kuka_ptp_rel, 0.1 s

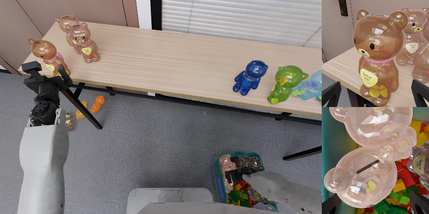R joints -7 -48 69 64 -70 -21 -9, 258 -396 250, 12 3 -99, 18 -98 -1, 89. L joints -11 20 15 -113 25 21 -15, 576 483 849, 93 34 -9, 34 -94 0, 89. Torso joints -453. Base. Camera 159 58 1321, 48 0 -88, 0 -100 0

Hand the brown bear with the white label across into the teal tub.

R: PTP_REL {A1 -0.02, A2 -0.50, A3 0.10, A4 1.53, A5 -0.14, A6 -0.06, A7 -1.09}
R: GRIP(89.6)
L: PTP_REL {A1 2.12, A2 0.49, A3 -0.55, A4 2.35, A5 -0.02, A6 -0.29, A7 0.35}
L: GRIP(90.0)
